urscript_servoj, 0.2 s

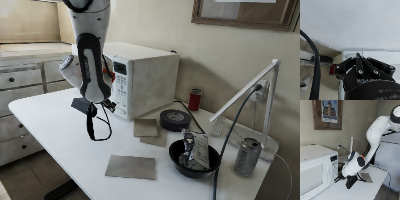R joints -27 37 39 -124 -135 155 124, 592 167 57, 64 7 -77, -8 100 2, 0. Camera 58 -508 479, 71 59 -39, 66 -75 7
servoj([-0.4796, 0.6450, 0.6886, -2.1700, -2.3588, 2.7072, 2.1575])
rq_move(254)

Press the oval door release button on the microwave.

servoj([-0.4595, 0.6397, 0.6668, -2.1702, -2.3258, 2.7187, 2.1088])
rq_move(255)
